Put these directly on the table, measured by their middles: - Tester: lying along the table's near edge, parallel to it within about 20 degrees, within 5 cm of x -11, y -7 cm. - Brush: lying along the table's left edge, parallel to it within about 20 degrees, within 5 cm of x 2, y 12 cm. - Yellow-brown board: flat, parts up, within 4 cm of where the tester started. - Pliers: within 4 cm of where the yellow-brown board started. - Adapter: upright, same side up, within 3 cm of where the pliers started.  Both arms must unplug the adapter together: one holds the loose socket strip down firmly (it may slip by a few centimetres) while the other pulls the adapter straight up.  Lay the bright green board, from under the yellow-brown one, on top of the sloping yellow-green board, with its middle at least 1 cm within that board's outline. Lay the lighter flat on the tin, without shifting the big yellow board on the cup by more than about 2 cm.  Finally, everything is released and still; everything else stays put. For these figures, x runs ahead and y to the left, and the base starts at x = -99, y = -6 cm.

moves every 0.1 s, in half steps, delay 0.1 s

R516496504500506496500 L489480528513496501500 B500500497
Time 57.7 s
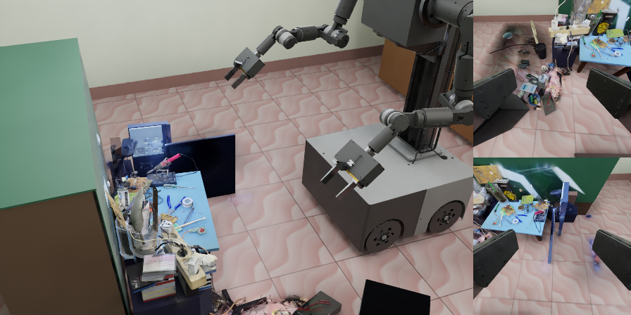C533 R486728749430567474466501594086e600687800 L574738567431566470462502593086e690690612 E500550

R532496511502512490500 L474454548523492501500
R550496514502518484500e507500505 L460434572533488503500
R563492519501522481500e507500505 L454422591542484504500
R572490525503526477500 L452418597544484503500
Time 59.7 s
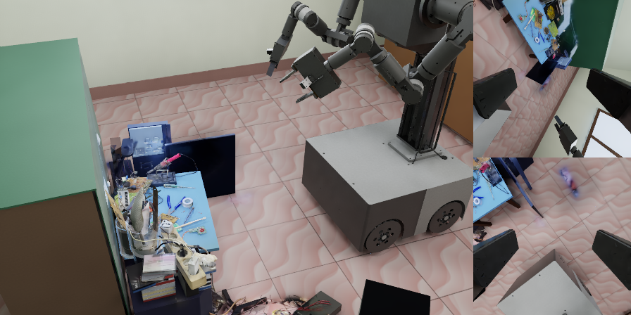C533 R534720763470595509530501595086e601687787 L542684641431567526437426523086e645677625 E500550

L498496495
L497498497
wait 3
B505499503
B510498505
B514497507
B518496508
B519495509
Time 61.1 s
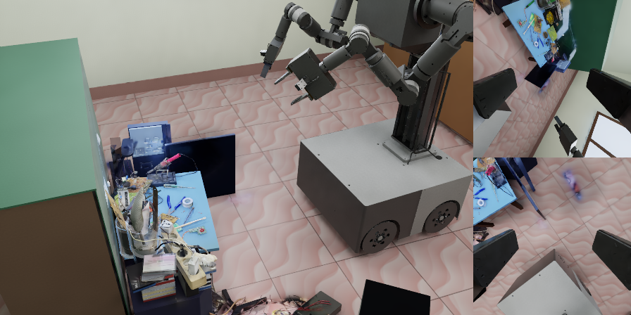C533 R526720758470595508528501596086e593687784 L537684636430567524437426522086e641677623 E500550

B518495509
B518495509
B518495509
B519495510
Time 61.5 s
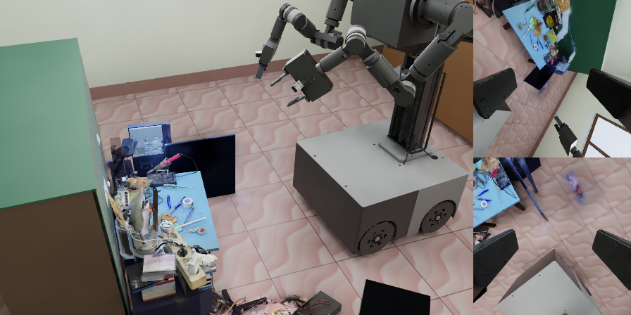C533 R521720755470595508527501596086e588687782 L534684633429567523436426521086e638677621 E500550

B519495510
B519494510
B519494510
B519494510
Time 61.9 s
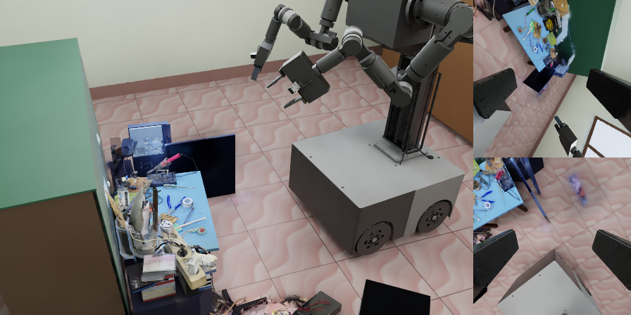C533 R515720751469595507525501597086e581687779 L530684629429567522436426519086e634677620 E500550

B519495509
B518495509
B518495509
B518495510
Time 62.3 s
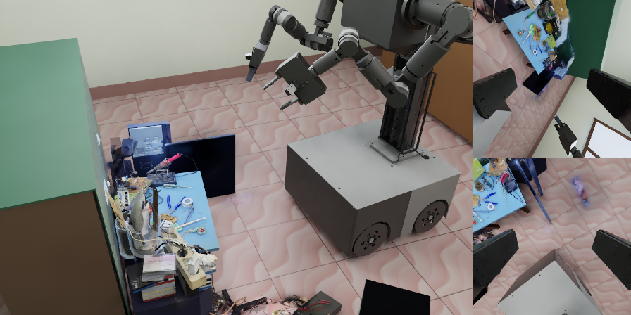C533 R509720748469595506523501597086e574687777 L527684626429567521436426518086e631677618 E500550

B518495510
B519495510
B519495509
B519495509
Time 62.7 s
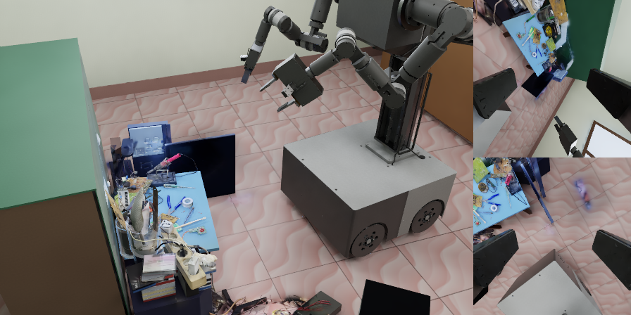C533 R505720744469595506521501598086e569687775 L524684623428567519435426517086e629677617 E500550

B519495510
B518495510
B518494510
B518494510
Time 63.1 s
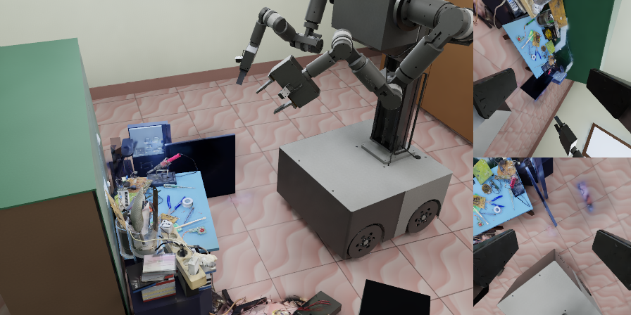C533 R499720740469595505519501598086e563687772 L520684619428567518435426516086e625677615 E500550

B519494509
B519495509
B519495510
B519495510
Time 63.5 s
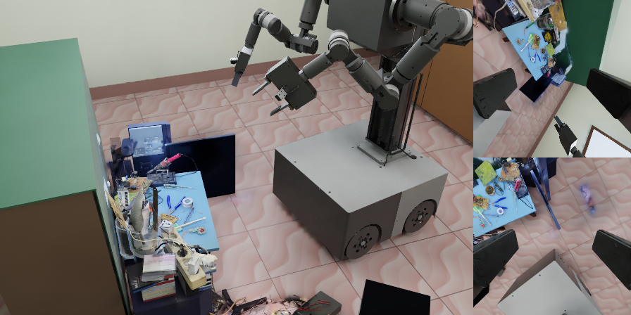C533 R494720737469595505518501598086e557687769 L518684616428567517435426515086e622677614 E500550

B518495510
B518495509
B518495509
B518495509
